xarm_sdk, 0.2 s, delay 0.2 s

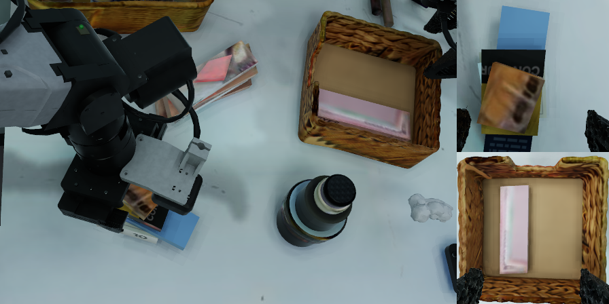R 261 -254 163, 9 36 -93, 96 -26 -1, 71. L 96 141 93, -17 -28 -95, -91 42 4, 85. Camera -123 198 733, 37 -25 -89, -10 -97 23
right.set_servo_cartesian([260.7, -253.8, 163.2, -179.7, -21.9, 74.6])
right.set_gripper_position(644)
left.set_servo_cartesian([96.3, 140.7, 93.0, 177.9, -18.8, -114.2])
left.set_gripper_position(771)

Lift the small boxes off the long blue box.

right.set_gripper_position(647)
left.set_servo_cartesian([103.6, 119.4, 66.5, 179.9, -19.7, -113.7])
left.set_gripper_position(782)
